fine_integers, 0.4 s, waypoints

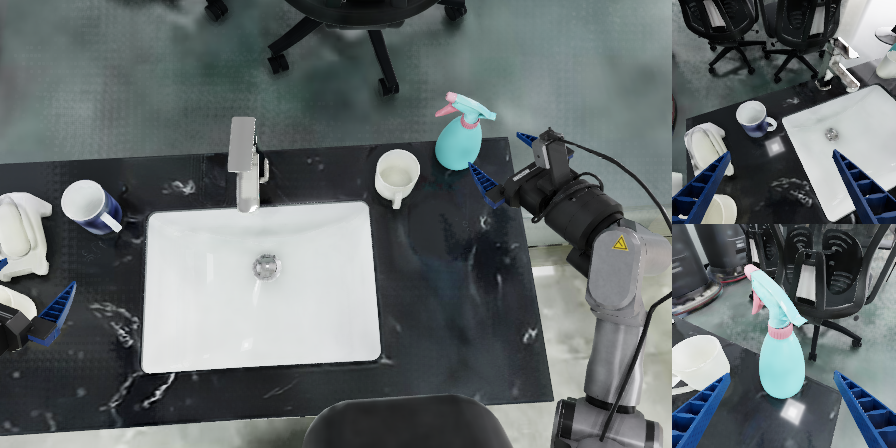R 548 -285 132, 79 45 -42, 49 -87 0, 101. L 340 419 258, 76 -30 -58, -37 -93 0, 101. Camera 143 17 1015, 32 -2 -95, -6 -100 0
54760,-28548,13242,-23613,-6266,-15013,10100,34031,41868,25813,25984,-4955,13429,10100

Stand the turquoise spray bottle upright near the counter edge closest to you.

55478,-28091,12891,-23587,-6270,-15017,10100,34031,41867,25813,25984,-4955,13429,10100
